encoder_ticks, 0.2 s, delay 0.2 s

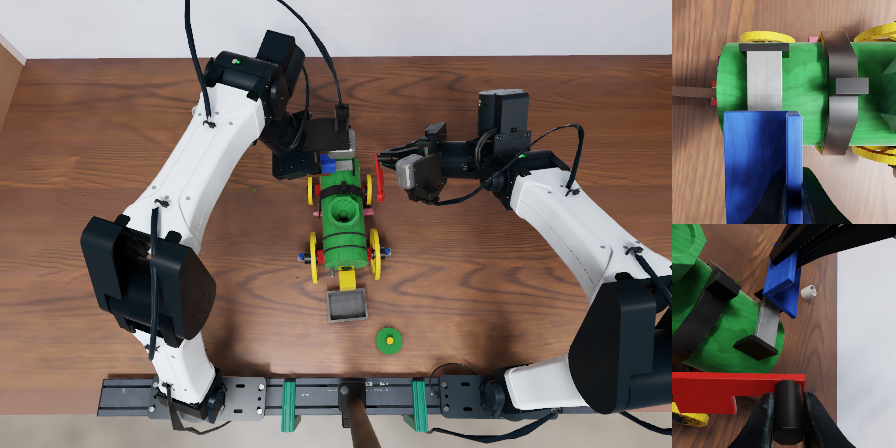R joints 8 97 65 -15 -56 -96, 381 -61 208, 26 87 -41, 67 14 73, 11. L joints -17 115 107 -74 21 67, 373 65 192, 2 -37 -93, -100 -6 1, 6. Camera 56 27 794, 34 0 -94, 0 -100 0
2142,3154,2783,1872,1408,961,11,1856,3359,3268,1201,2291,2808,6

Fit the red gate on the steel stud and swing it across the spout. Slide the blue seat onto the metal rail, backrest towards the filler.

2142,3154,2783,1872,1408,961,0,1847,3362,3273,1204,2291,2799,0
